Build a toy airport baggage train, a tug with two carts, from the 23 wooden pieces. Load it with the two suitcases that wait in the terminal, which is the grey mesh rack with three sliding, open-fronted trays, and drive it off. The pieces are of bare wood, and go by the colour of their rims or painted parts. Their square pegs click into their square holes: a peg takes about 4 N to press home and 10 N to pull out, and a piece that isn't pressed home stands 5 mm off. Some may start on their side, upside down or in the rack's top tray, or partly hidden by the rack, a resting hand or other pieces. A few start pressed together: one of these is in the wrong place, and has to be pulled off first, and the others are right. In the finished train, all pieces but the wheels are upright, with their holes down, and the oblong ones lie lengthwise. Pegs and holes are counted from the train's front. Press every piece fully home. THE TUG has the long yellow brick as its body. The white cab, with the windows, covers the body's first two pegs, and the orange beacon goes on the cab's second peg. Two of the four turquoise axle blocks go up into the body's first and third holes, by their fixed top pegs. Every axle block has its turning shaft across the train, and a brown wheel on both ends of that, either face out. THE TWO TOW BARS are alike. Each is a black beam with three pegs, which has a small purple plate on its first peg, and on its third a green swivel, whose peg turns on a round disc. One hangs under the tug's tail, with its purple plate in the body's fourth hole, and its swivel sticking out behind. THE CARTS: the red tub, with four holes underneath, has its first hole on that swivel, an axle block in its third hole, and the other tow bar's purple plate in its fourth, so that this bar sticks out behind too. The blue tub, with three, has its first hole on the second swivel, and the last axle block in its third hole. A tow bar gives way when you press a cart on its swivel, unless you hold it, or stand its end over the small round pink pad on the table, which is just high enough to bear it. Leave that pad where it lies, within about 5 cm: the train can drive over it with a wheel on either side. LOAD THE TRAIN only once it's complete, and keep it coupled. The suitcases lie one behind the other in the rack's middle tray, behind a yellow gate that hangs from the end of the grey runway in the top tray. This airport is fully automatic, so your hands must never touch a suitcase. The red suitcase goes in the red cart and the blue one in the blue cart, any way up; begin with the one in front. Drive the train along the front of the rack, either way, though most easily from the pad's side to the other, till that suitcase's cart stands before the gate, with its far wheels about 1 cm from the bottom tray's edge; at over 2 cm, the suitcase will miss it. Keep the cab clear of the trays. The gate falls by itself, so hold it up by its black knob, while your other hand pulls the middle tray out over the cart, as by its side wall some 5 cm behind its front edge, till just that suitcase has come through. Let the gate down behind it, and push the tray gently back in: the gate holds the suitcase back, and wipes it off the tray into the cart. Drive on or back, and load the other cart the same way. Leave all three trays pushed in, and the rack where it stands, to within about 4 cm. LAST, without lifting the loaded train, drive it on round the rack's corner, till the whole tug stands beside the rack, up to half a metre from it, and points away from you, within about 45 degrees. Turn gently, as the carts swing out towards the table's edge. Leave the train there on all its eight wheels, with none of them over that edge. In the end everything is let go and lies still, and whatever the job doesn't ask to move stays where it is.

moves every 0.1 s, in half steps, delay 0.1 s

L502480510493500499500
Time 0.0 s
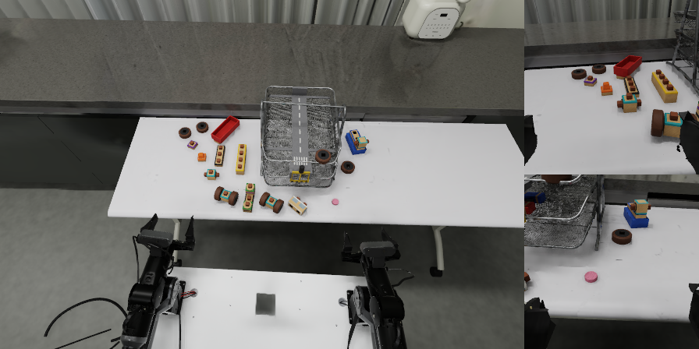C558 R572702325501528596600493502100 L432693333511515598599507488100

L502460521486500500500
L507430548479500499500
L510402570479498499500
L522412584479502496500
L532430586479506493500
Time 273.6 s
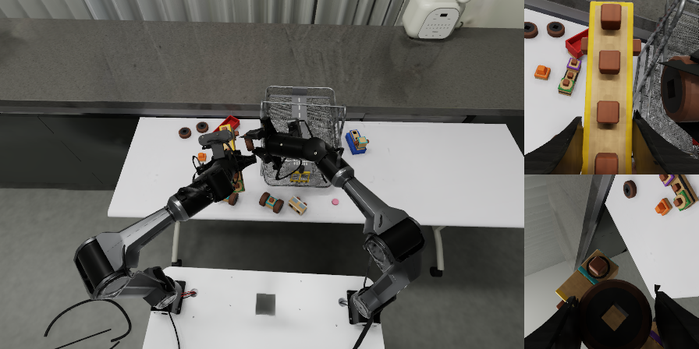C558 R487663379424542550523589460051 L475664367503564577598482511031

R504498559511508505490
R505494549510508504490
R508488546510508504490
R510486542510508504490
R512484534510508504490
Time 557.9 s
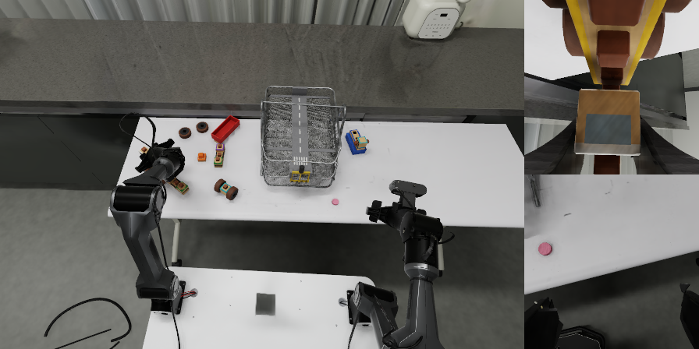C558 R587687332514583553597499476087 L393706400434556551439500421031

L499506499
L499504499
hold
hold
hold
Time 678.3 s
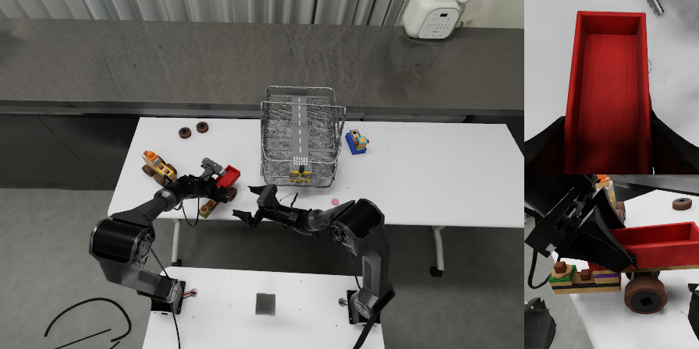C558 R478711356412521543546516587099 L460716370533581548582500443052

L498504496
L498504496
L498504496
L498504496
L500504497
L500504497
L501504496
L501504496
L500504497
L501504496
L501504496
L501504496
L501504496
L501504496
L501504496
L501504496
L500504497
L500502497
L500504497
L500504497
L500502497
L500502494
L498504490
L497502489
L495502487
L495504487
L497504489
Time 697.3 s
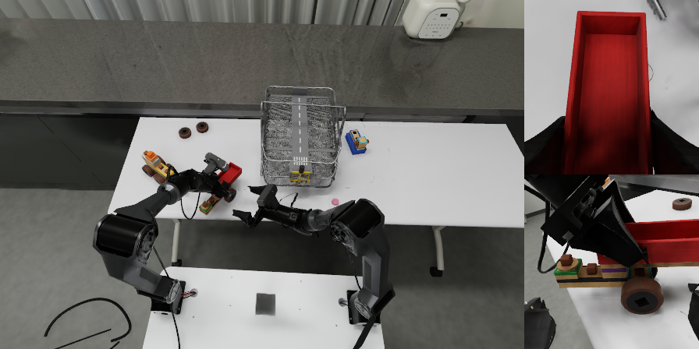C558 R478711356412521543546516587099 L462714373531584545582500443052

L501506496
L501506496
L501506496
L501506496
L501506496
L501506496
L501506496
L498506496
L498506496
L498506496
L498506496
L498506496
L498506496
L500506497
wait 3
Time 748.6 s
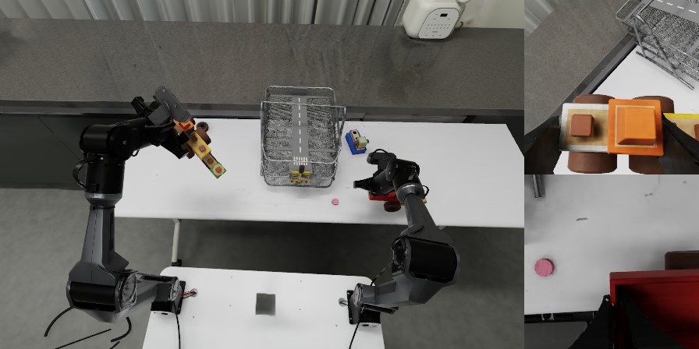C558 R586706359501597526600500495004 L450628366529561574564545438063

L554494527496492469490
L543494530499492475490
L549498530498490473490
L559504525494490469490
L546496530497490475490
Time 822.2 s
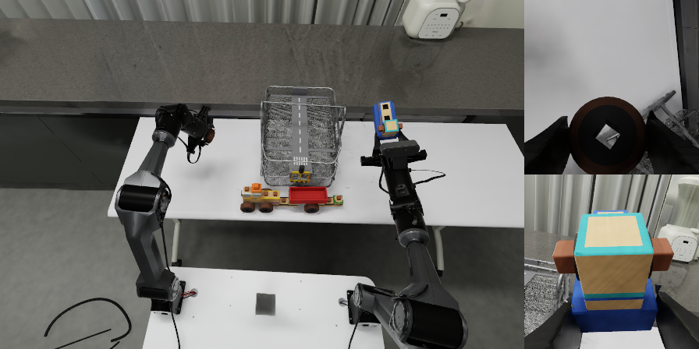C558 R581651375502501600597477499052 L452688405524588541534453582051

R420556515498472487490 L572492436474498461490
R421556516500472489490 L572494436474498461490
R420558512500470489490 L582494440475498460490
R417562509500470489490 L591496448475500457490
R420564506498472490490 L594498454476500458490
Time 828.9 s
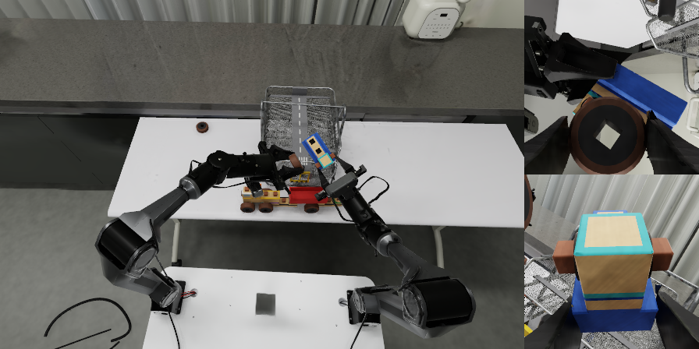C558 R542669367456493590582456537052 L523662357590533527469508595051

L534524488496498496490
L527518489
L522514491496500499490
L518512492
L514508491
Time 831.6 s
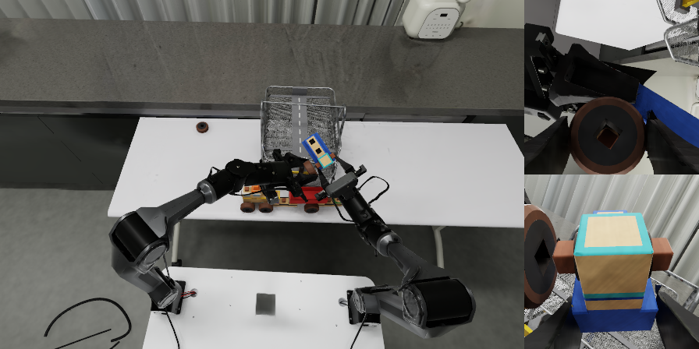C558 R542669367456493590582456537052 L532666355590533527468510594051

L510496498
L508494497
L506494500
L506496500
L506496500
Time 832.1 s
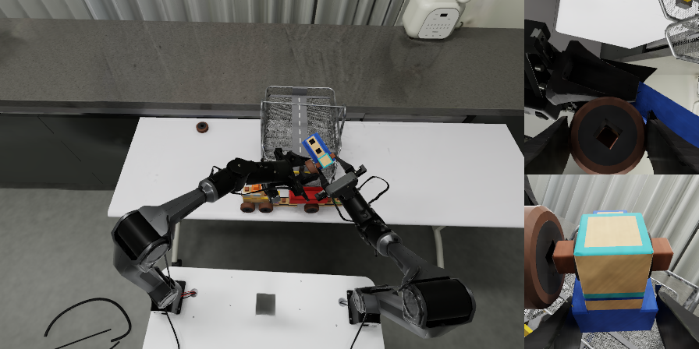C558 R542669367456493590582456537052 L533666356591532527468510594051

L504498498
L503498497
L503498497
hold
hold
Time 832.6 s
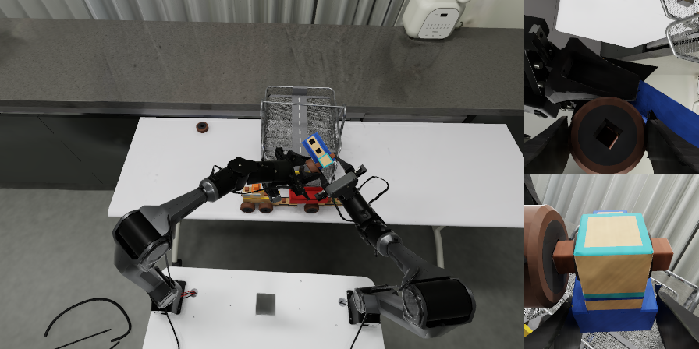C558 R542669367456493590582456537052 L534665356591532527468511594051

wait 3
L503500500
L504498501
L504498501
L504498501
hold
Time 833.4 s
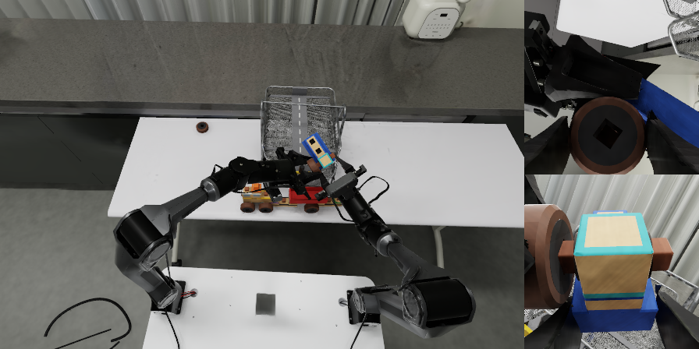C558 R542669367456493590582456537052 L534665356591532527468511594051

hold
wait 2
R490508496498496496490 L501492499500500497490
R481514491498492493490 L501484499
R474520486497490489490 L503478500500498494490
R470526485495488487490 L504474498501498493490
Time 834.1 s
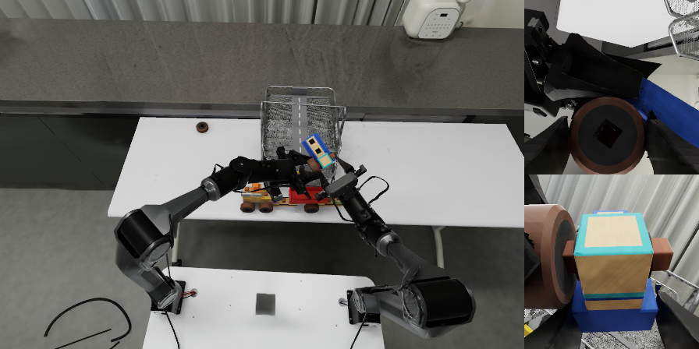C558 R542669367456494589581455537052 L535665356591532527468511594051

R471526487495488487490 L504474498501500493490
R468528484497486486490 L506470500503498491490
R466532481497486483490 L506466500503498491490
R461536480497484480490 L506462500503498489490
R460536478497484480490 L507460498503498489490
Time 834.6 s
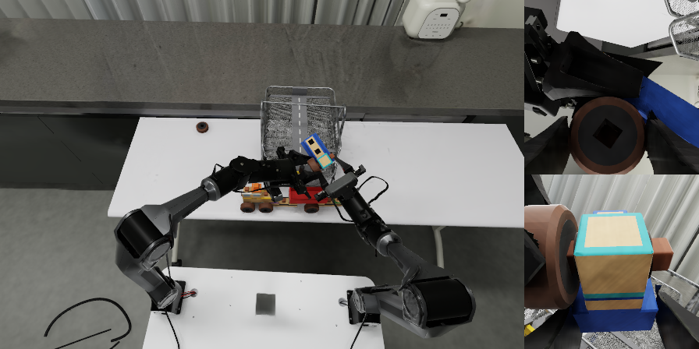C558 R541669367455494589581456538052 L535665356591532527468512594051

R461536480497484480490 L507462498501498493490
R464536480497484480490 L506462500501498496490
R463536478497484480490 L506462500501496490490
R464536480497484480490 L507462498504494487490
R464536480498486479490 L504462501508498486490
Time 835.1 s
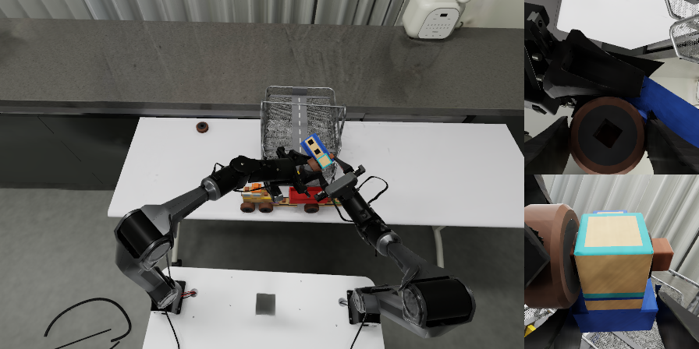C558 R541670366454494589581457539052 L535664356591532527467514594051

R464534480497486480490 L503462503511502486490
R464534480497486480490 L503462503510504490490
R464534480497486480490 L501462501507504496490
R464536480495486482490 L503462500504502496490
R464536480495486482490 L506464497504500493490
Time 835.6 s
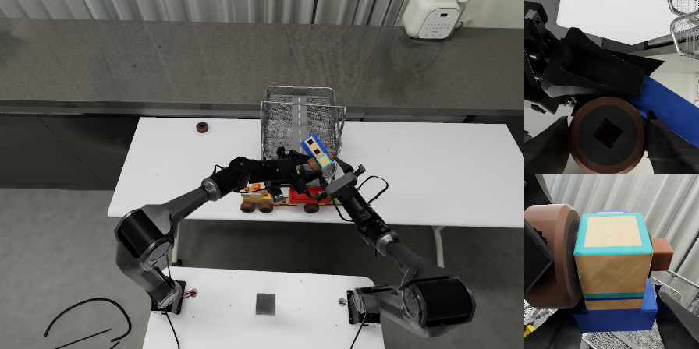C558 R541669366454494589581456539052 L535664356591531527468514594051

R464536480497486480490 L506464497507500493490
R464536480497486480490 L504464498507500493490
R464536480497486480490 L504464498507500493490
R464536480497486480490 L504464498507500493490
R464536480497486480490 L504464498507500493490
R464536480497486480490 L504464498507500493490
R464536480497486480490 L504464498507500493490
R464536480497486480490 L504464498507500493490
R477526486498492484490 L503476497506502494490
R486518492498496490490 L500484497503502497490
R493512496498498493490 L500490497
R497508497500500494490 L500494494500504497490
R501506499500502497490 L500498494499506499490
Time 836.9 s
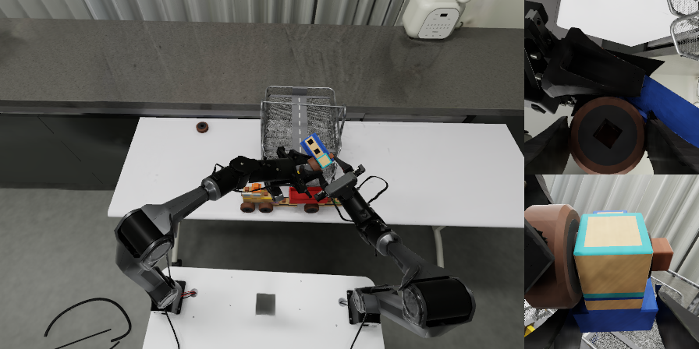C558 R541669367454494589581456539052 L535664356591531527468514594051

R506504500501504499490 L498502493496506499490
R509500503500504500490 L498504493496508499490
R513498504501506501490 L498508493497508500490
R516496507500508503490 L500512492497508500490
R519494507502508504490 L500514492496506502490
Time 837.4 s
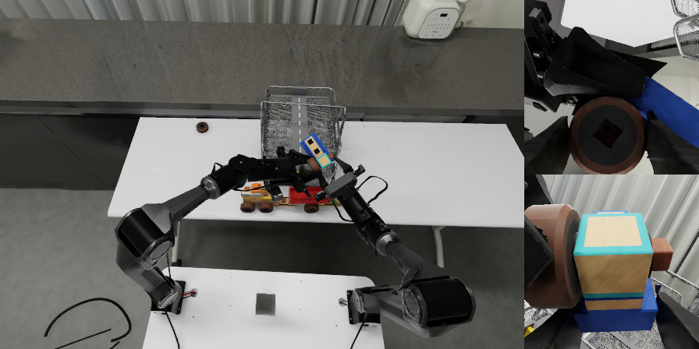C558 R541669366454493589581456538052 L535664356592531525469516594051

R517494505500506503490 L500512492494508500490
R516496507499506504490 L498512490493508499490
R516496507499506504490 L498512490494508500490
R516496507499506504490 L498512490496508502490
R516496507499506504490 L498512490497506500490
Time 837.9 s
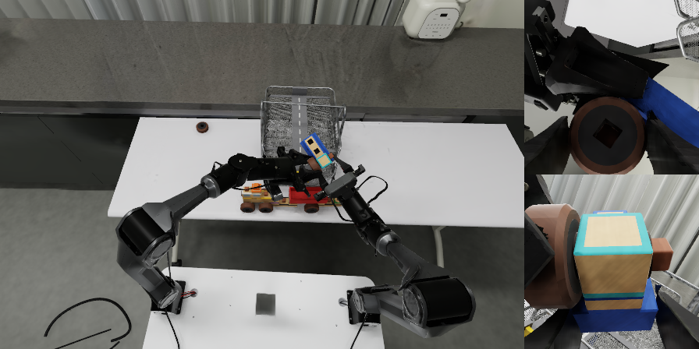C558 R541669367455493589581455538052 L535664356593530523471518594051

R516496507499506504490 L498512490499506501490
R517496505499506504490 L498512490499506501490
R514496505499506504490 L498512490
R514496505499506504490 L498512490
R514496505499506504490 L498512490499506501490
R514496505499506504490 L498512490499506501514
R514496505500506503490 L498512490499506501511
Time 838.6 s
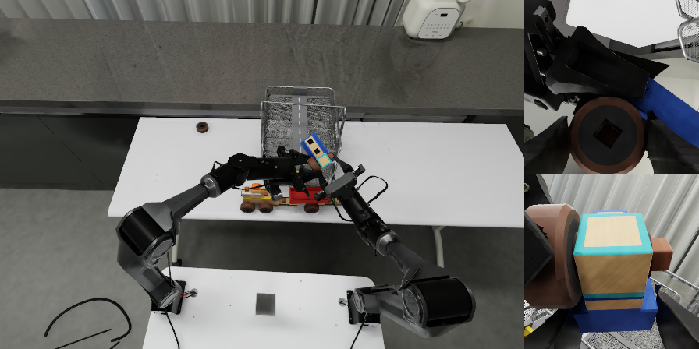C558 R541669367455493589581456538052 L535664356593530522471519594052

R513496504500506503490 L498510493499504501507
R504498501 L499506499
L499506499
L497506500
L497506500
L497504500
L484500496
L472496495
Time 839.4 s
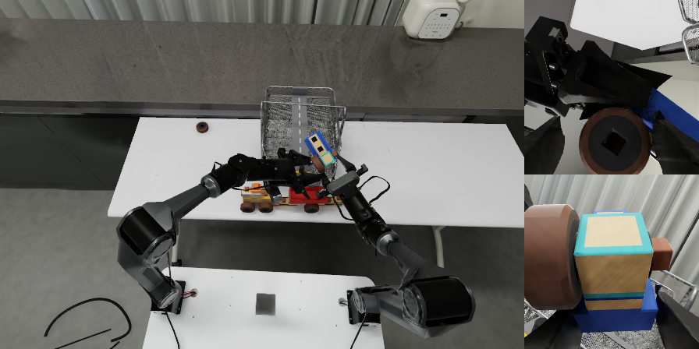C558 R543669368458493590583457535052 L535665355593531520474519595061

L454488490
L442474489
L438474493509504503500
L439480497514508508500
L442492506522514515500
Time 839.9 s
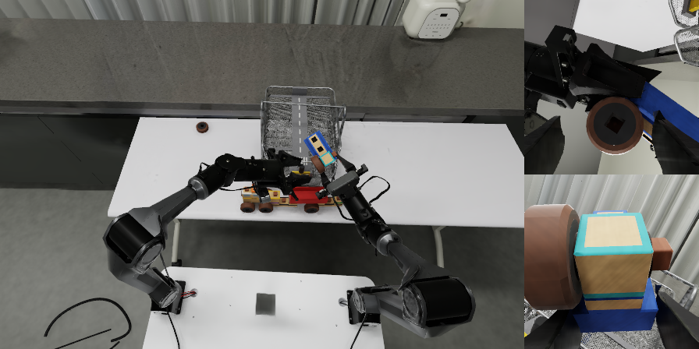C558 R543669368458493590583457535052 L526664353593532519475516596061

L442502511529516519500
R490496499503498491490 L441508518532518522512
R484494499502498483490 L438508521535520525512
R475492501505498472490 L441512533535520525506
R467492499506498462490 L446518542535518525500
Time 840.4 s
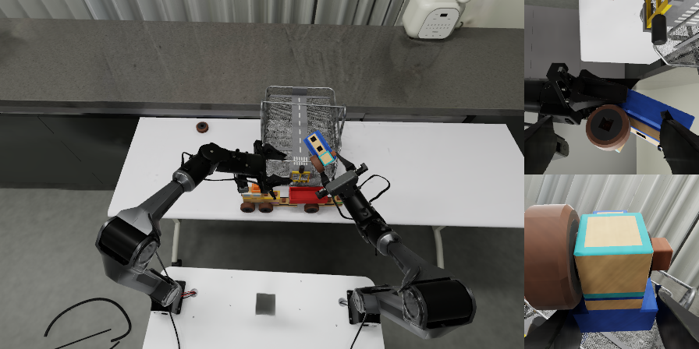C558 R542668368458494590581453535052 L514665356589544513489494599072

R466492498507498455490 L448528552535518525500
R467490497507498455490 L446538559535518525500
R469488495509496456490 L444540562533518523500
R469488492507496457490 L444540562533518523500
R470488491507496457490 L446538562533518523500
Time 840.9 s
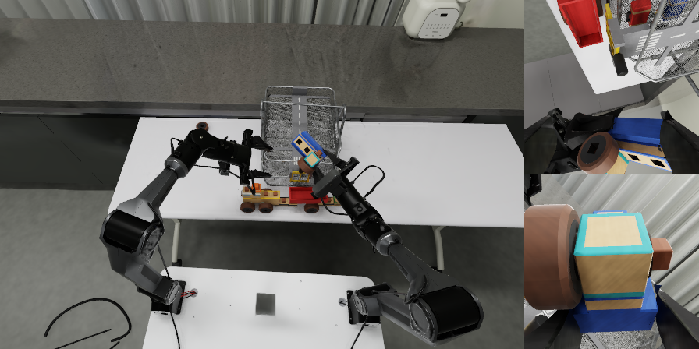C558 R536666367455503589561428533052 L502670365582556511508470595072

R469488489507494455490 L446536562535518525500
R471488487507494455490 L446536562536518523500
R471486484509494456490 L444536562536520523500
R471486481510492454490 L442536564537520525500
R473488479509492456490 L442534564537518525500
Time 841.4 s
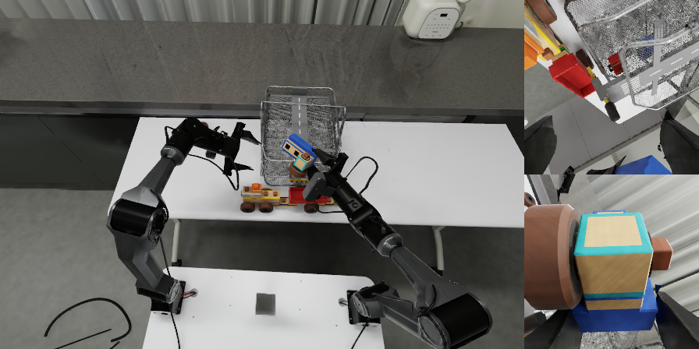C558 R530663365453512588534411530052 L491677376573567513530452583072

R475488479507490455490 L444532565537518525500
R477488478507490455490 L444532565539518523500
R482488499505492455490 L444532565539520526500
R485492519503496453490 L441530565539520526500
R484498534499496452490 L441528565542520526500
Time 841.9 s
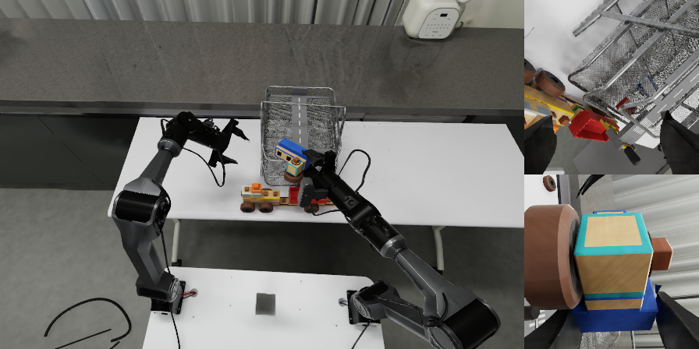C558 R526658363454523586502404527052 L479685387562576518553442562072

R480508542495494451490 L441528568543518524500
R474516539492488451490 L440526572544518526500
R468518530489482454490 L438524576546516527500
R467516521491480463490 L435522577546516527500
R469512515494480469490 L435520577546516527500
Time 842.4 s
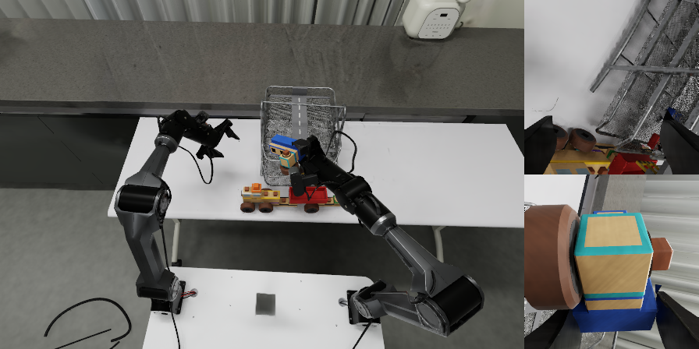C558 R521659370457539581474408530052 L469692396554580525570441540072

R479508508497486480490 L437520578549518527500
R490506502498492487490 L435518579549518527500
R496504499500498494490 L434516578550518528500
L431514578549516530500
L431510578552516530500
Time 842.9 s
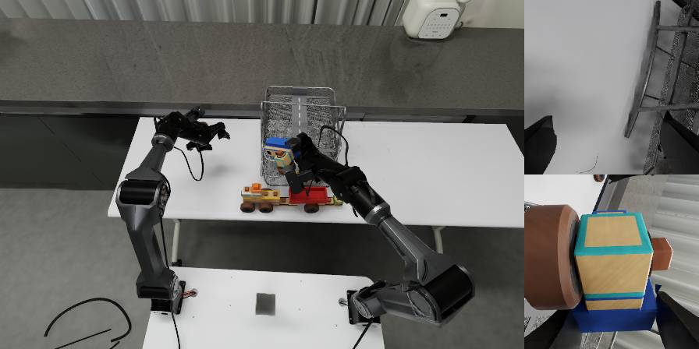C558 R518660371455545577463412530052 L459699407547581536583446513072

L431508578552516530500
L431506578552516530500
L433506577550516528500
L431504578550516528500
L427502580550514531500
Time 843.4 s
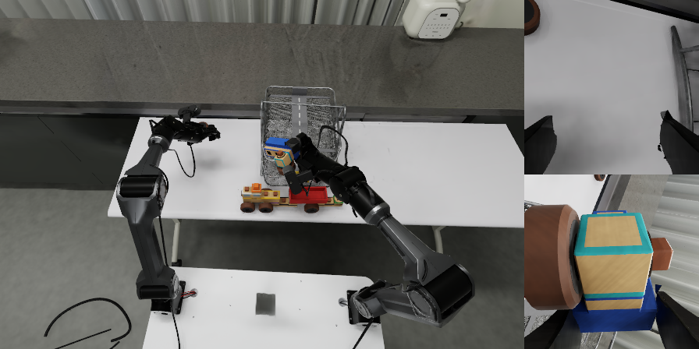C558 R518661371456545577463412530052 L448706419541577549591461485072

L430498588550512528500
L436494594549510527500
L447486582542508523500
L451486575539506520500
L451482569537504519500
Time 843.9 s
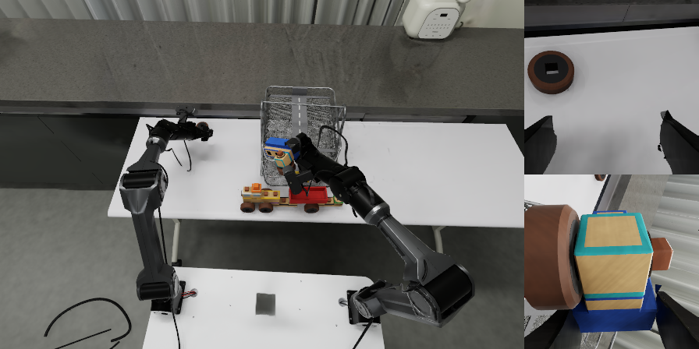C558 R518661371456545577462412530052 L439714432539571559591479465072

L451478563534502519500
L453474558533498518500
L461466543526496514500
L464462538524494512500
L466460536523494511500
